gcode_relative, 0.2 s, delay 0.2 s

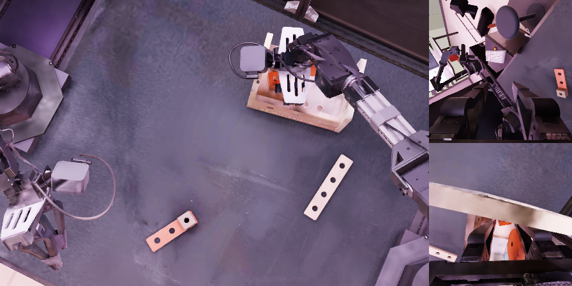R 269 -20 42, -7 24 -97, 90 44 4, 38. L -216 172 272, -42 -67 -61, 60 29 -74, 35. Camera -109 -52 1212, 16 8 -98, 43 -91 0

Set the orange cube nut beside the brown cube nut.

T1 G91 G1 X0.2 Y0.0 Z0.3 A-0.2 B0.2 C0.3 S17.8
T2 G91 G1 X0.0 Y0.0 Z0.0 A0.0 B0.0 C0.0 S34.4
